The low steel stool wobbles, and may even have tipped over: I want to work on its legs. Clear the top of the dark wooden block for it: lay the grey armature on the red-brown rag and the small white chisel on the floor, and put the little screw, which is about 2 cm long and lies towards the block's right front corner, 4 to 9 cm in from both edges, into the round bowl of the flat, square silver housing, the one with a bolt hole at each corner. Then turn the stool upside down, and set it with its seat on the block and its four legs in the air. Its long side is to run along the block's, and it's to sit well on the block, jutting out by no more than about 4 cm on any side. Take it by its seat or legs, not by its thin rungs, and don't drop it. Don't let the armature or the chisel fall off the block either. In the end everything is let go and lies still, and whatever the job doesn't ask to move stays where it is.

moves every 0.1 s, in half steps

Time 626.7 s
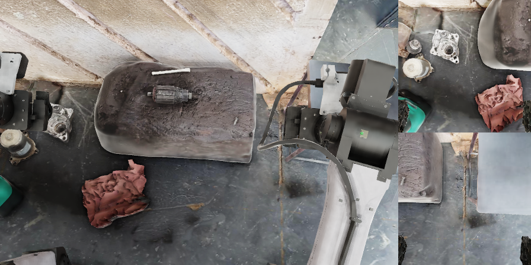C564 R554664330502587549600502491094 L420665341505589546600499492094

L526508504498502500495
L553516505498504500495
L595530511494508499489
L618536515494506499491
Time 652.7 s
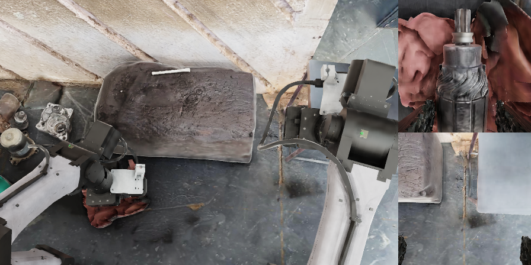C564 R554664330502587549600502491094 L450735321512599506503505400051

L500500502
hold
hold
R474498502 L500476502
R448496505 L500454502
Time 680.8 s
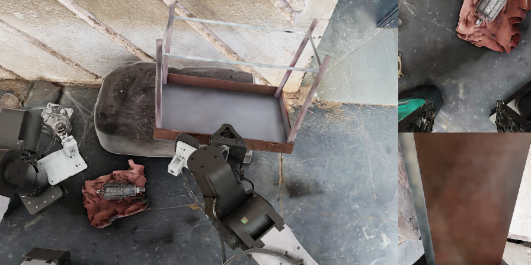C564 R513683338508540591513409539028 L427694312499598519557516420051

R472416549573532511490
R482414540570534516490
R477420536570534520490
R475424532568534524490
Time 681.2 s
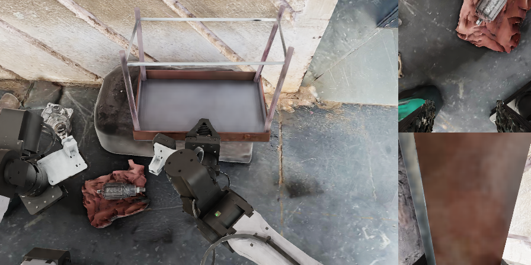C564 R502687344505531595503405530028 L427694312499598519557516420051

R486420525565536526490
R482426524565536528490
R484434520563534530490
R493434513559534533490
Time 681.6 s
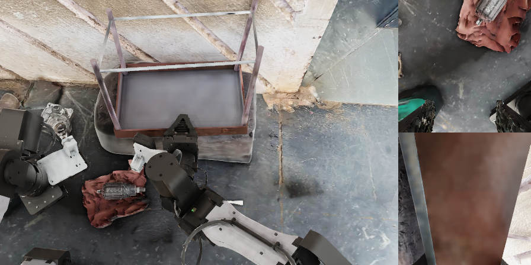C564 R491690348504520598499402520028 L427694312499598519557516420051

R501434508555534535490
R508432503551534535490
R516430499548532538490
R524428496543532536490
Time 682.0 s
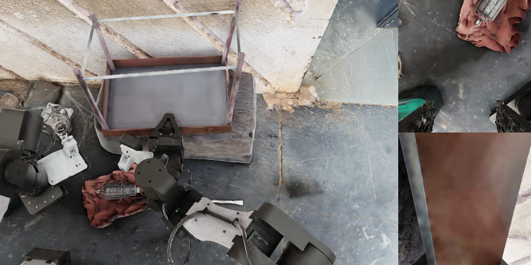C564 R485693351504512599498401512028 L427694312499598519557516420051

R528426495540530539490
R533422493538528539490
R532422493536526539490
R528426493536526539490
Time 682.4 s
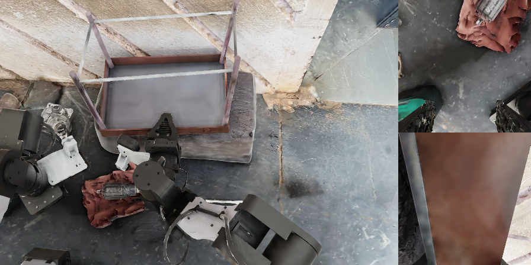C564 R483695351505507600498400507028 L427694312499598519557516420051

R523428492534524539490
R521428492534524539490
R521428492532522539490
R523426492532522539490
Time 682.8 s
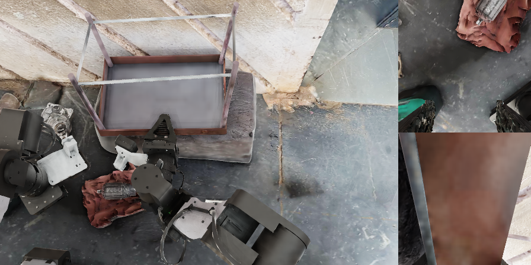C564 R482696351506504600498400505028 L427694312499598519557516420051

R526424494530520539490
R528424493530520537490
R528424493528520538490
R528424493528520538490
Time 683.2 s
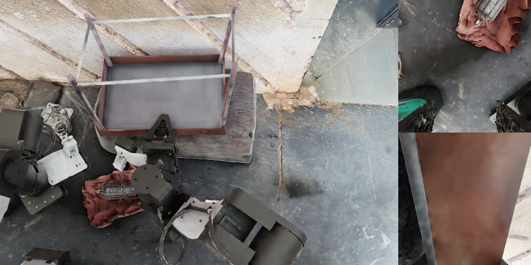C564 R482696351507504600498400504028 L427694312499598519557516420051

R527424491528520540490
R528426493528518540490
R526428494528516538490
R522436494525512536490
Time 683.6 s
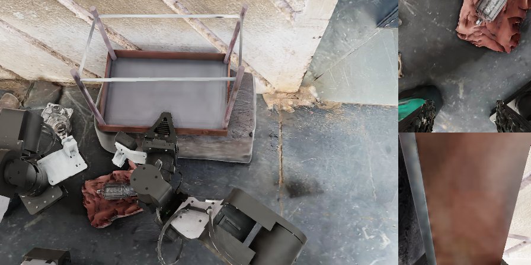C564 R484693351513501599502400501028 L427694312499598519557516420051

R518444494523508532490
R510452495521504528490
R502456496518498524490
R496460496518494522490
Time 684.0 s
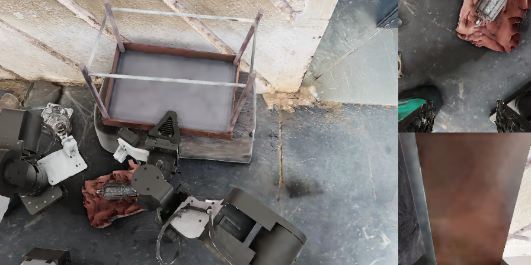C564 R486691351518499598505400498028 L427694312499598519557516420051

R494462499516494521490
R494462499516494521490
R494462499516494521490
R496462498516494521490
R496472496516496521490
R497482494516496521490
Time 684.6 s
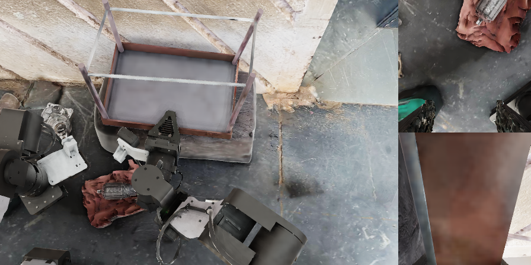C564 R486691351518498598505400497028 L427694312499598519557516420051

R501492492514498521490
R505504491514500519490
R507518493511500515490
R509530493507500511490
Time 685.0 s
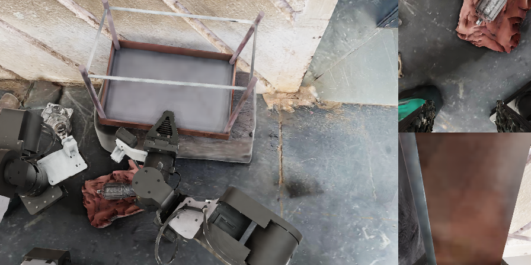C564 R485690351517496599509401495028 L427694312499598519557516420051

R509532493505500506490
R511530493503502506490
R513528493502502504490
R513528493502502504490
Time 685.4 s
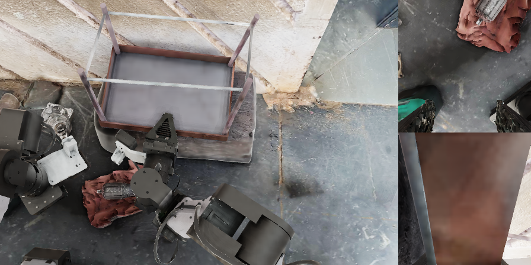C564 R484694351517497599507400496028 L427694312499598519557516420051

R513528493500502502490
R513530493500502500490
R513530493500502500490
R511534493498502498490
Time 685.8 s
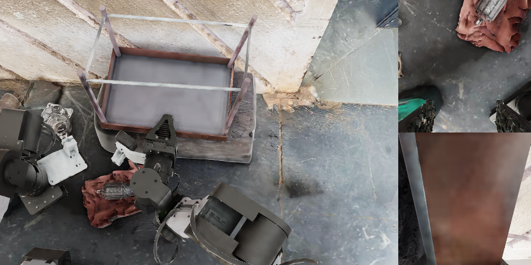C564 R484695351517498599506400497028 L427694312499598519557516420051

R511536493496502496490
R513538493495502494490
R513540493495502494490
R514542495495502494490
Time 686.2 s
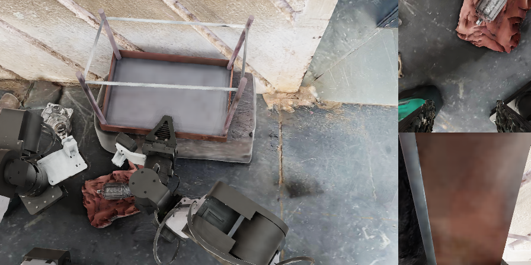C564 R484697351516499599503400499028 L427694312499598519557516420051

R514540495496502496490
R513536493
R513532493
R513532493
R513532493
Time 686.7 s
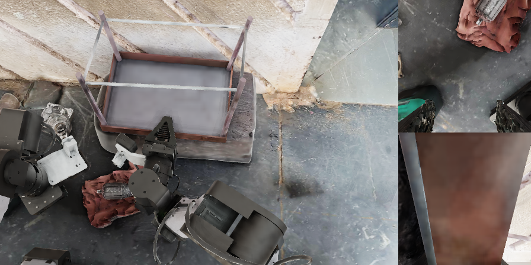C564 R483698351516500599503400499028 L427694312499598519557516420051

R513532493
R513530493
R513526493497500494490
R513526493497500494490
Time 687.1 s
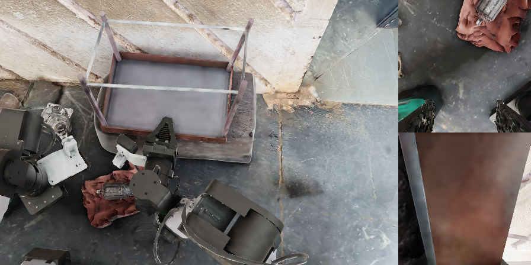C564 R484699351516499599505400498028 L427694312499598519557516420051

R512524495495500494490
R510522497495502494490
R508522499493502495490
R508520499493502495490
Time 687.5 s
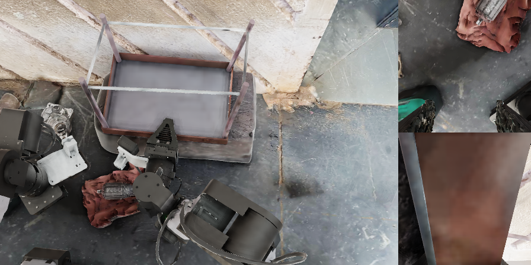C564 R484699351515498599505400497028 L427694312499598519557516420051

R506520499493502495490
R506520499493502495516
R506520499493502495516
R506518499493502495514
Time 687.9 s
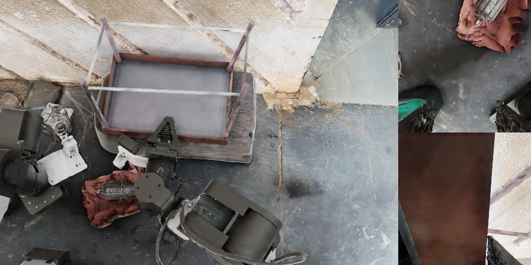C564 R484698351515497599510401495042 L427694312499598519557516420051

R504526498491502485500
R502528498488502479500
R502526500488502479500
R501522486490498479500
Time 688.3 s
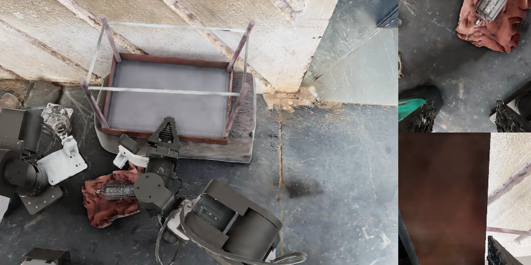C564 R485698350516497599511401495042 L427694312499598519557516420051

R497518472490494481500
R496512454490490481500
R493504444493488485500
R489490443495484488500
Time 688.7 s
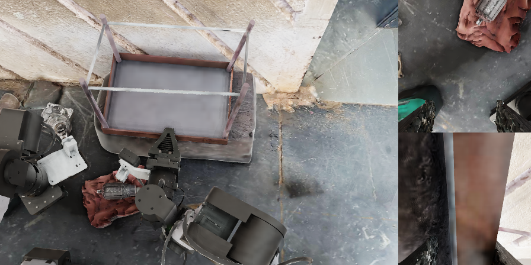C564 R484701344511500599506400499042 L427694312499598519557516420051

R487480447497482494500
R490482453497482494500
R488486461497484494500
R489494473497488492500
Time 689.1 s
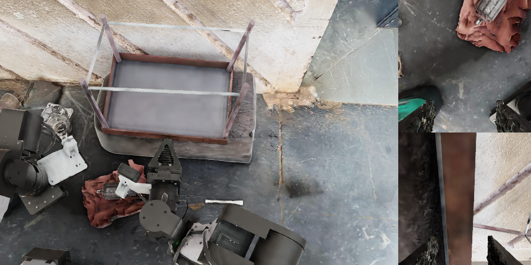C564 R484698337503500600506400499042 L427694312499598519557516420051

R488496477497488492500
R488496479499488494500
R488494477499488494500
R486492479500488496500
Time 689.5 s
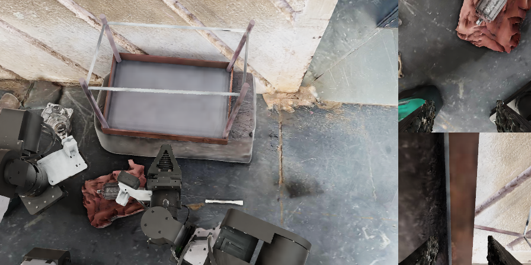C564 R483698334500500600504400500042 L427694312499598519557516420051

R486488479500486496500
R488488479500488496500
R489492485499490494500
R487496491499490494500
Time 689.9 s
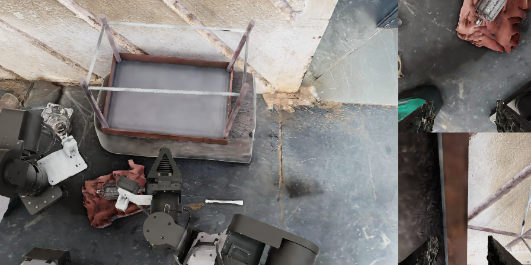C564 R483697331497500600506400500042 L427694312499598519557516420051

R489498495499492492500
R489498495499492492500
R489496495499494494500
R489496495499494494500
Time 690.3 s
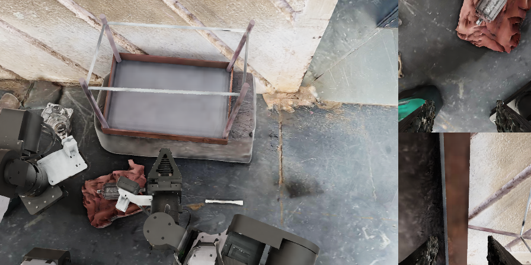C564 R483697331497500600505400500042 L427694312499598519557516420051

R492496497499494494500
R492498497500494496500
R494500499
R496502498
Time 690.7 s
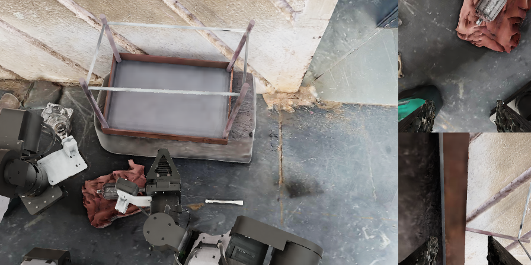C564 R482696331495500600503400500042 L427694312499598519557516420051

hold
hold
hold
hold
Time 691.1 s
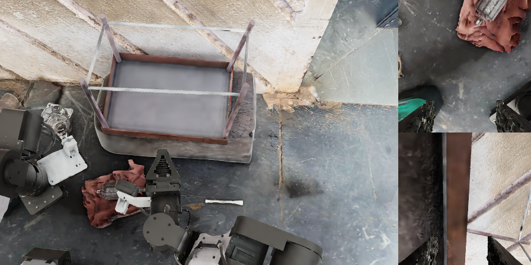C564 R482697331494500600502400500042 L427694312499598519557516420051

hold
hold
hold
hold
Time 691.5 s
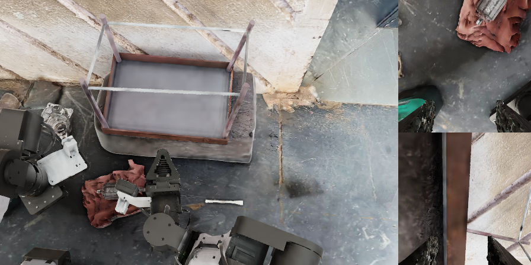C564 R482697331494500600502400500042 L427694312499598519557516420051

hold
hold
hold
hold
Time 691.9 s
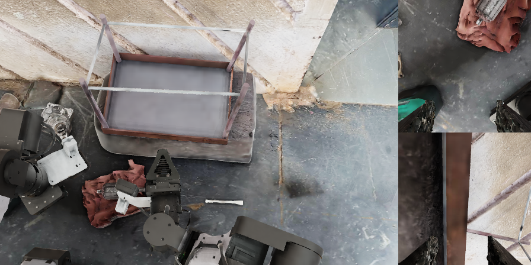C564 R482697331494500600502400500042 L427694312499598519557516420051

hold
hold
hold
hold
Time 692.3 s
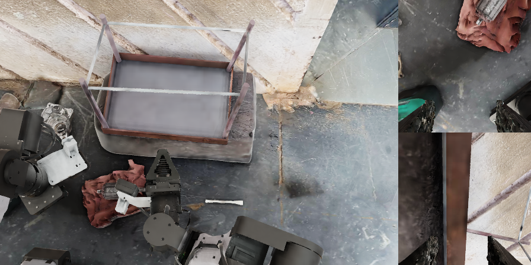C564 R482697331494500600502400500042 L427694312499598519557516420051

done
